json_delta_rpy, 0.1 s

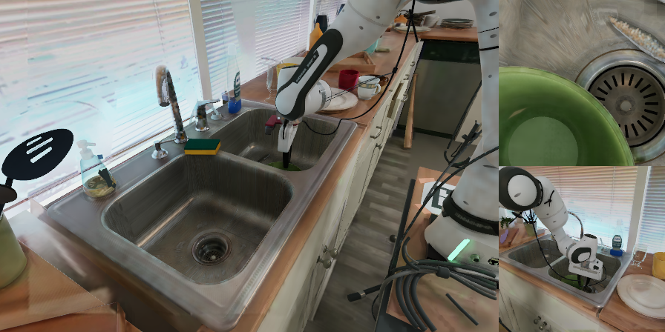R 526 -95 -114, -4 12 -99, 26 -96 -13, 28. Camera 199 654 445, 45 -68 -58, -85 -53 -3

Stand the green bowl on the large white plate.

{"arm": {"position": {"x": -0.1, "y": -0.1, "z": -2.0}, "grip": 0.37}}
